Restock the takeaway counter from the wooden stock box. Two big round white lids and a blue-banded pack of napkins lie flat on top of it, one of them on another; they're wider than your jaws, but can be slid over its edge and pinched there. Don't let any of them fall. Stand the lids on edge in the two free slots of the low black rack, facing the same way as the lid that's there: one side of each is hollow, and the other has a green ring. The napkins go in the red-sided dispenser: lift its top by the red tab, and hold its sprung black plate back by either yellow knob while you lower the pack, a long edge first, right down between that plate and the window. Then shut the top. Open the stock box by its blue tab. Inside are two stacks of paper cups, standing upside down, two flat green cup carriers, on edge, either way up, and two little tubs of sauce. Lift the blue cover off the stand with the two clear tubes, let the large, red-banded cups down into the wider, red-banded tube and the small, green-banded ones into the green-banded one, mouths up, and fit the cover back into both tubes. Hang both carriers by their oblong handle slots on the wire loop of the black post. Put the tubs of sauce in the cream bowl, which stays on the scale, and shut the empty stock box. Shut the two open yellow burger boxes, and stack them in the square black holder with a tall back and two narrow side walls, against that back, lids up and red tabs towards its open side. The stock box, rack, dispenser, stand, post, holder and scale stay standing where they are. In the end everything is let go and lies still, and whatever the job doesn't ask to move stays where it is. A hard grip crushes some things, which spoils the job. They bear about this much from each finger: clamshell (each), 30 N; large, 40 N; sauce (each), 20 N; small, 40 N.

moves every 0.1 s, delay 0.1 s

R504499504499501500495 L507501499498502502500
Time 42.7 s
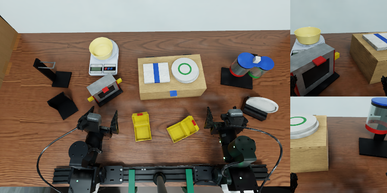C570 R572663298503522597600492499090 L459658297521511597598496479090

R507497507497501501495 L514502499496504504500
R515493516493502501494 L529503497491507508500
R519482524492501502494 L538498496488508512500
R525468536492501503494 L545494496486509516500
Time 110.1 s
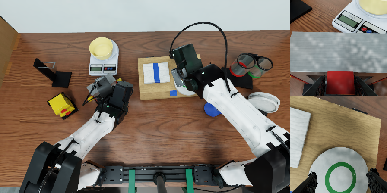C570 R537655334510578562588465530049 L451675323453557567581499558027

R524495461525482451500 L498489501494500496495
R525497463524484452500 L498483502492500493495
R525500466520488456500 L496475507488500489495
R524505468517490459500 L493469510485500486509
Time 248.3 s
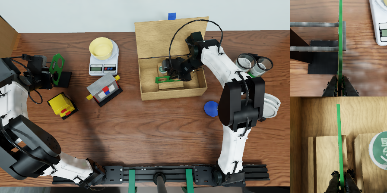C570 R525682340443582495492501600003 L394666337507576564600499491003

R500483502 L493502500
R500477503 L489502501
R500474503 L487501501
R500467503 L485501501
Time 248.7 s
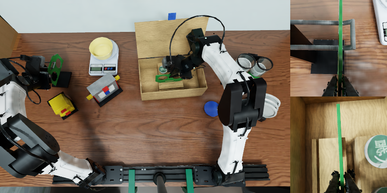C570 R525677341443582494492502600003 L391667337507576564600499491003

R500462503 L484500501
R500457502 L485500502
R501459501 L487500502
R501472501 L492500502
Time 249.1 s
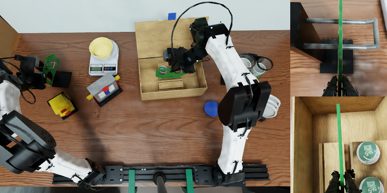C570 R525664341443582494492501600003 L386667338506576564600499492003

R503479498 L496500501
R505484494
R506484493 L499500500
R505484494
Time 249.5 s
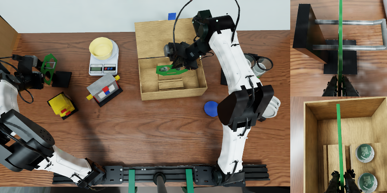C570 R525656340443582494492501600003 L384667338507576564600499491003

R505484495
R504486496
R504485496503500500498
R505484495503500500498
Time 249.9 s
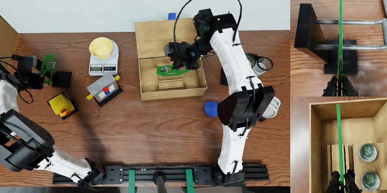C570 R526655338443582493491503600003 L384667338507576564600499491003

R505482494503500500498
R506480494504500500498
R506478494505500500498
R506479495505500500498
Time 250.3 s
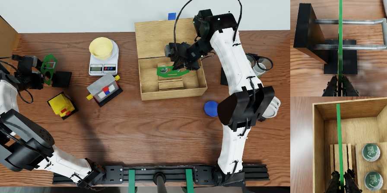C570 R526654337444582491491505599003 L384667338507576564600499491003

R506479496506501500498
R505479497506501500498 L500501500500500501514
R505479496506501500498 L500500500500500501513
R505481496505501500498 L500501500500500501509
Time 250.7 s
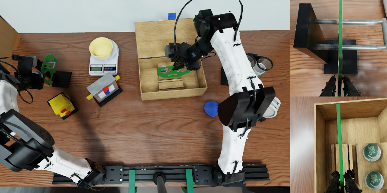C570 R526654336444582491491505599003 L384667338507576564600499491010

R506482496504501500498
R505486497503501500498
R504493498
R502500499
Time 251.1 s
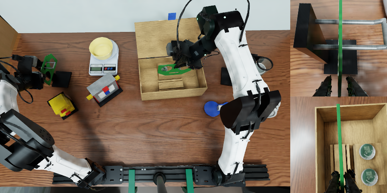C570 R527649336443582495491500600003 L384667338507576564600499490014

R501503499
R501503499
R501503499
R501503500 L501502499
R501502500 L501502499
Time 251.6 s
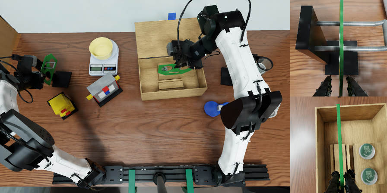C570 R527649336443582495491500600003 L383667338506576565600500490015

hold
hold
hold
hold
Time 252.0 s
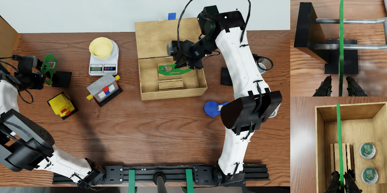C570 R527649336443582495492500600003 L383668338506576564600500491015

hold
R497500499497504504498 L500496496
R495500497493509508498 L500492493
R489498493484518518498 L500481487
R483492491477527527498 L499470480
R479486489472532532498 L503454479502500499500
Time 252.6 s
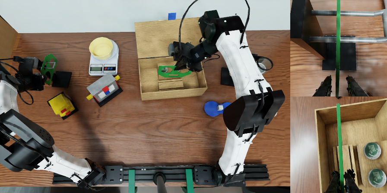C570 R527652335437577495501508600003 L384669335508578561600497491015

R476483486469533535498 L509441482504500498500
R475481484468530534498 L532442489505501490525
R477482481466527532498 L553450492504501482525
R481483482467523528498 L570460492502500474513
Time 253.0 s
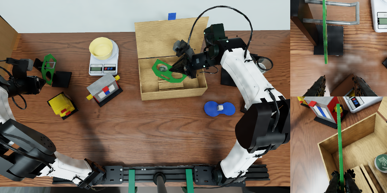C570 R521651334416554507527529592003 L390659327515580558599488492033

R484487482467520526498 L580467494501499469500
R485490483468517523498 L587472491499499464500
R487493483468516522498 L588475489497498462500
R486496484468515521498 L589475488496497461500
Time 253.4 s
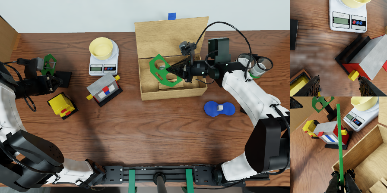C570 R519648333408534520536551578003 L414653323538575554591459493040

R486498484468515521498 L589474487496497460500
R486500485466516522498 L589473486495497459500
R487502488465518522498 L588472486494497459500
R486503490461523525498 L585472486493497459500
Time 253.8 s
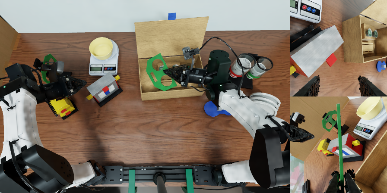C570 R515646329406517529533571562003 L441649319561560552571430497040

R486503493460527529498 L581472483491497459500
R486503495458532532498 L571474482488498461500
R488503499456535535498 L564478480484499463500
R492501503458538535498 L554483481482500467500
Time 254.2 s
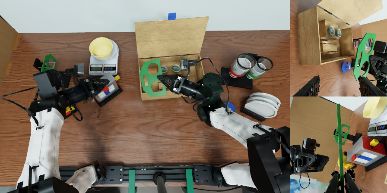C570 R508646323411505546521593530003 L465643317576536554546411494040

R497498506462540535498 L548488481480500469500
R503496509471536530498 L536491484481500475500
R508496511478531525498 L527495486481500480500
R512497511487522516498 L515497491484500487500
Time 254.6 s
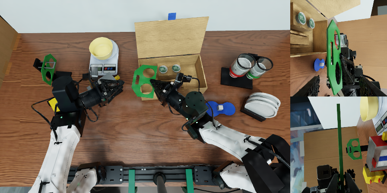C570 R502647320428504569497600492003 L479640313584519551522403500040

R511497508493515510498 L508497495489499492500
R508498504497509506498 L504496497494499496500
R504499501498505504498 L503496497498500498500
R501499499499503502498 L503496497
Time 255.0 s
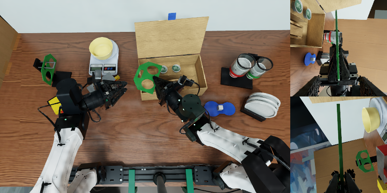C570 R505646323439503579486598485003 L482640312585518550514402510040

R500499498 L503496498
R500499498 L502496498
L501498499
hold
